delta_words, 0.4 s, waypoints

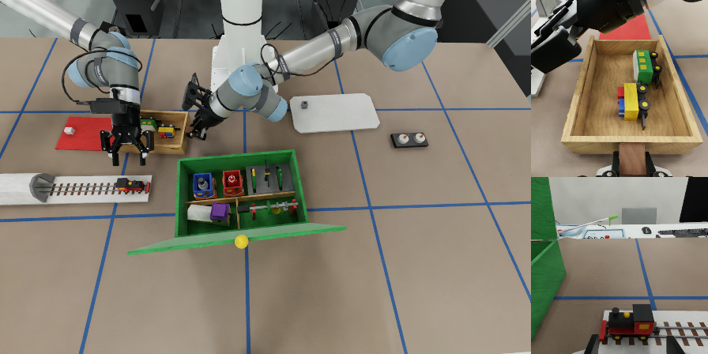R -376 639 324, 3 50 -87, -100 0 -4, 75. L -219 670 471, -64 76 1, 2 0 100, 27. Camera 707, 4 91 42, 100 -5 0

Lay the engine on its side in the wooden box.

R right 2 down 26 near 43 ccw 1 open 1 L right 0 tipaway 0 close 27
